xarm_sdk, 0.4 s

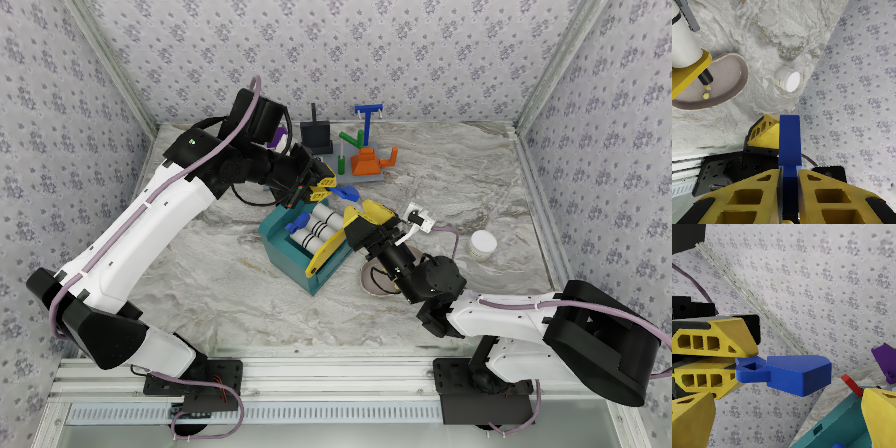R 251 -44 285, 77 57 29, 59 -45 -67, 74. L 278 14 322, 20 -73 -65, 44 -52 73, 7. Camera -112 -3 855, 50 1 -86, 0 -100 -1
right.set_servo_cartesian([251.4, -44.4, 284.9, -66.5, -42.8, -69.9])
right.set_gripper_position(678)
left.set_servo_cartesian([278.3, 13.7, 321.7, 131.8, 12.7, 26.3])
left.set_gripper_position(60)

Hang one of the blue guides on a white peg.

right.set_servo_cartesian([263.1, -33.6, 292.2, -64.7, -42.3, -70.0])
right.set_gripper_position(673)
left.set_gripper_position(0)
